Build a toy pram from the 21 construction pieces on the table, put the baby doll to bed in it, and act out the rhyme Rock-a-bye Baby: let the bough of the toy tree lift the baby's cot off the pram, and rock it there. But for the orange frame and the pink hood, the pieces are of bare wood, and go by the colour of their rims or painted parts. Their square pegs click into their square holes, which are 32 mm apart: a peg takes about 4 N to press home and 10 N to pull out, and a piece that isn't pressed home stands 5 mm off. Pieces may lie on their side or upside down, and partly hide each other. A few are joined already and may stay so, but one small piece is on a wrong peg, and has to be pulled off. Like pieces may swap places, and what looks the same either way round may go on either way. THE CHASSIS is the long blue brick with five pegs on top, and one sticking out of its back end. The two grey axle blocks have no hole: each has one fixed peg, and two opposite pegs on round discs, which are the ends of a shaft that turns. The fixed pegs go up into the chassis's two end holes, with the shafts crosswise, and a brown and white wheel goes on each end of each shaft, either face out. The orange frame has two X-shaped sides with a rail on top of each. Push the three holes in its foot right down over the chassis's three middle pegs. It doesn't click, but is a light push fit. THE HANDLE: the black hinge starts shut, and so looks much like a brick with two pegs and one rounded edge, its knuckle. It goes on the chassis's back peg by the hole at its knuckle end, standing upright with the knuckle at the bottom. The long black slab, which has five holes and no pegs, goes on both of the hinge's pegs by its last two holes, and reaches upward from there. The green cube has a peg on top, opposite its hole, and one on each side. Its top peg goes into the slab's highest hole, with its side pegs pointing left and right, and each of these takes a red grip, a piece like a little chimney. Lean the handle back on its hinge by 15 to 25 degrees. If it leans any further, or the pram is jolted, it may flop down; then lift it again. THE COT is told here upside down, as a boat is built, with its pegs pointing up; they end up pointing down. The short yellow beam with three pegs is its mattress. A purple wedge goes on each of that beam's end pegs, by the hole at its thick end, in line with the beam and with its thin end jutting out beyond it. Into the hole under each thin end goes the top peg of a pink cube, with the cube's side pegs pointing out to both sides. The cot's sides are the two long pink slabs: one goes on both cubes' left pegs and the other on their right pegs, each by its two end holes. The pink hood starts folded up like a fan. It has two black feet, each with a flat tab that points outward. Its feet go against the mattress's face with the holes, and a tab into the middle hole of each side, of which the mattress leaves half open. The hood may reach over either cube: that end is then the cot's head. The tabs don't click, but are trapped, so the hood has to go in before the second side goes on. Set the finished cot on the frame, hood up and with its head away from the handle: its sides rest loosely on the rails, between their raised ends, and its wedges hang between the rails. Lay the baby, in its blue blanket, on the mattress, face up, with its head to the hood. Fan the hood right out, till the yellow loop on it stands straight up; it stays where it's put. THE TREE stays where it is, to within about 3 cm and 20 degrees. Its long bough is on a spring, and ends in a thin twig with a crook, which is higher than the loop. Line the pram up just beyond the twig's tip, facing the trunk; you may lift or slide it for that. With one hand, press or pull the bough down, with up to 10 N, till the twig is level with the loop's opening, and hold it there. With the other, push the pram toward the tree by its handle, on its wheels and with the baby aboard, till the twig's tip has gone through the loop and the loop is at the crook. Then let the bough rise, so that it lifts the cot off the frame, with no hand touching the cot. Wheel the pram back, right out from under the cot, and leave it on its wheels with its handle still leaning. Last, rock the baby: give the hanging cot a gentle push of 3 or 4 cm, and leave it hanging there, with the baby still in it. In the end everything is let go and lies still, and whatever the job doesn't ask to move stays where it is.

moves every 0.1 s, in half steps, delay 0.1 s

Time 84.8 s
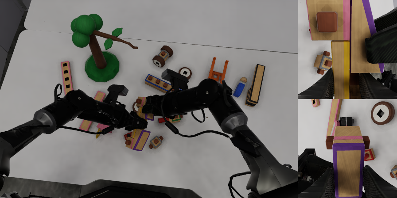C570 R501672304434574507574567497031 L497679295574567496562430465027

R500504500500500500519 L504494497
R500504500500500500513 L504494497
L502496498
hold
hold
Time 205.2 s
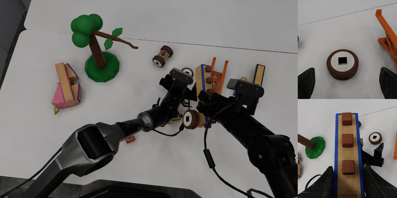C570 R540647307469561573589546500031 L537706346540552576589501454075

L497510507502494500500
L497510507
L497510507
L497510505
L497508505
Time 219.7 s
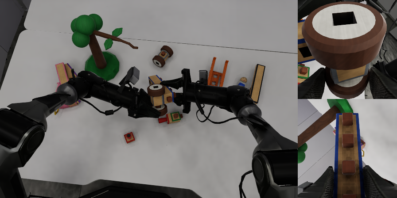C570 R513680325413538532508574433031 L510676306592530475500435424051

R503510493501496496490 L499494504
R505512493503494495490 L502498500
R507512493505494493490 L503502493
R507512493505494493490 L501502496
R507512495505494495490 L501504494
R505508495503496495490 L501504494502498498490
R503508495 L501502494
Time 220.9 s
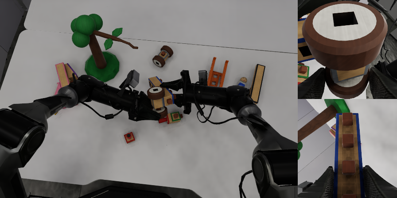C570 R513681324413540530512575435031 L510678304593529477501436423051

hold
L500496500
L500496500
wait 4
L500500500
L501504496
L502504498498496502490
L500504500495490505490
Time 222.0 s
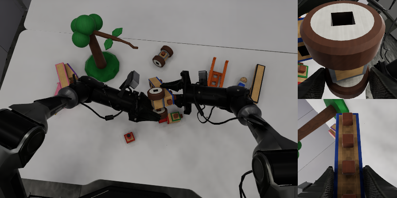C570 R513681324413540529513575435031 L510678304593529477501436423051

L499502504495490505490
L497498509497494505490
L497498509
L499498506
L499498506
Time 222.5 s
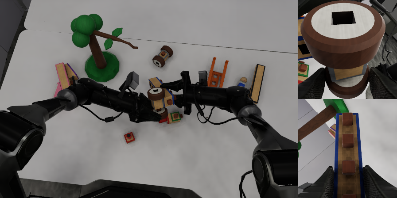C570 R513681324413540529513575435031 L510678304593530480505435424051

L499498506
L499500506
L499500504
L499498504
L499498504
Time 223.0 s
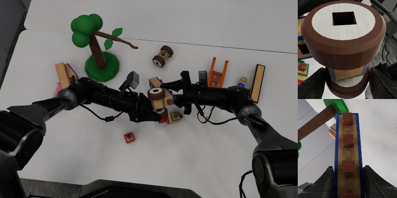C570 R513681324413540530513575435031 L510678304593531479505435424051

L499500504
L499500504
hold
hold
hold
hold
L502502498
L503506493
L503506495
L503506495
L500504500
L499500504
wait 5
L499498504
L499498506
L499496506
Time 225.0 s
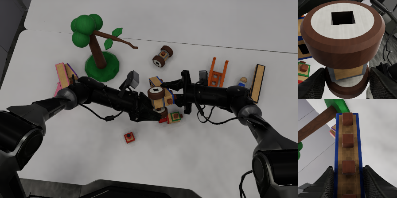C570 R513681324413540530512575435031 L510678304593531480505436424051

L499494506
L499494508
R499506496 L498488512500498498490
R499510492500496498490 L499484516499496496490
R496514490 L499482518501494494490
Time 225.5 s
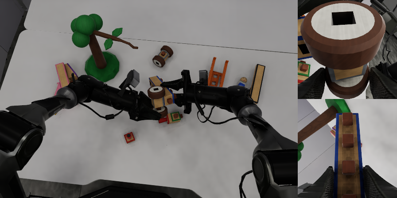C570 R513681325413539531511575435031 L510677304592532479505435424051

R496518486499494496490 L497478521501494494490
R495522485499492494490 L498474525503494493490
R495526483497492494490 L498472527503492493490
R497530480497492494490 L497468529505492491490
R497534478497490492490 L497466531505492491490
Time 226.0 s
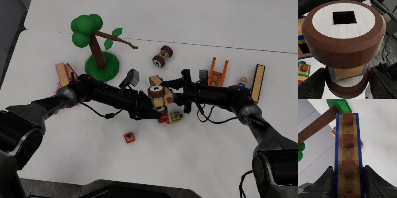C570 R514680325413539531511575435031 L510677305592532479505434425051

R498538476497490492490 L496462535507490491490
R496542472498488490490 L496458537506490489490
R495548470498486490490 L496456541506488489490
R497550468498486488490 L495452543508488489490
R494554464496486488490 L495448547508488487490
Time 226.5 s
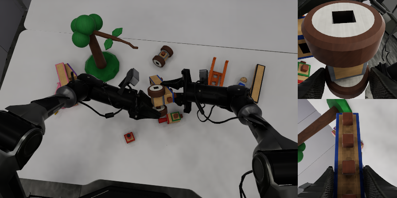C570 R514680325413539531510575435031 L510676305592532479505434425051

R496558464496484486490 L496446549510486486490
R496560462496484486490 L496440551510484486490
R495566458497482484490 L496438553510484484490
R493570455497480484490 L497434557512484484490
R492574453497480482490 L495430559513482482490
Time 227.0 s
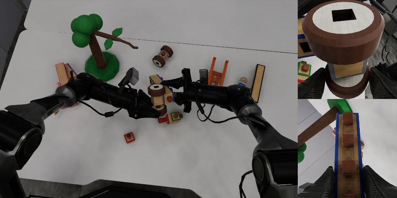C570 R514680326413539531510575435031 L509676306592532479505434425051

R500500500500500500490 L500500500500500500490
hold
R499510494 L501492506
R499512492 L501490508
R499512494 L501490508
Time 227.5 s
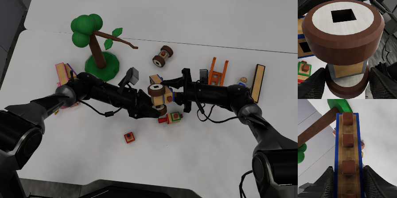C570 R514680326413539532509575434031 L509676306592532478505434425051

R501510492 L502496502
R503510491 L505502495
R502510489502496498490 L507506491
R502510489 L506508489
R500510488502494498490 L508512485502498498490
R498510488 L507514483
R498508488 L507516481
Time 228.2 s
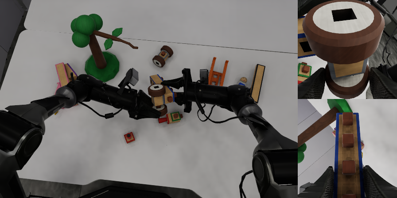C570 R514680326413539531510575435031 L510677306593531480506435424051

R498508488 L507512483
R496506490 L505510483
R497504492 L506510485
R499502496 L504508487
L504508487
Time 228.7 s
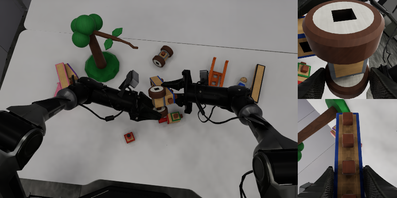C570 R514681325413539530511575435031 L510677305593530481506435424051

L504508489
L503506491
L503504491
L501502494
L501502494
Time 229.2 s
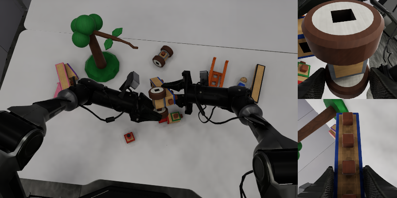C570 R514682324413540529512575435031 L511678304593531481506435424051

R498496502 L501502494
R498496502 L501502496
R498496502 L501500496
R498496502
hold
L500500500499492506490
L500498502496486513490
L499498504495480517490
L499496506491478518490
L501496508491478520490
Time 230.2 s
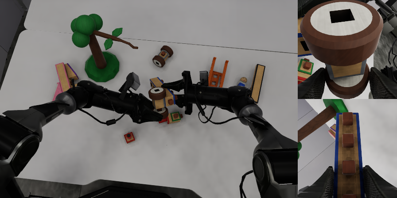C570 R514682324413540529512575435031 L511678304592537487516435425051

L501496508493478519490
L499494508496484513490
L499494506499490506490
L501492506
L501492506
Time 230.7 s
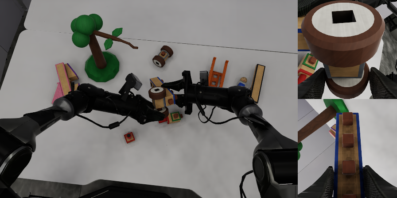C570 R514682324413539530512575435031 L511678304589545495529435430051

L503492508
L503492508
L502492512
L501492516
L501494516
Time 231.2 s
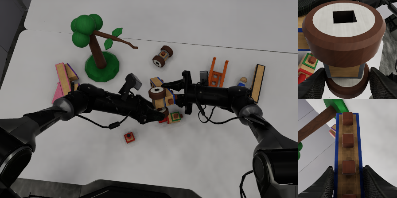C570 R514682324413539530512575435031 L511678304589545495530434431051

L499494516
L496494515
L496494515
L496494513
L496492513
L498492511
L501492508
L501492508
L501494508
L500492512
L497488517
R500504498 L497484519
R499508496500498498490 L498480523504496499490
R499512492 L498476527504496497490
